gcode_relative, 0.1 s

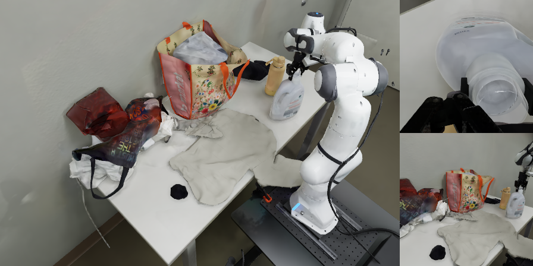R 451 -381 266, 0 0 -100, 27 96 0, 57. Camera -152 770 1218, 50 -41 -76, -64 -77 0

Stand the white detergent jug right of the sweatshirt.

G91 G1 X0.0 Y0.0 Z0.0 A0.0 B0.0 C0.0 S88.2
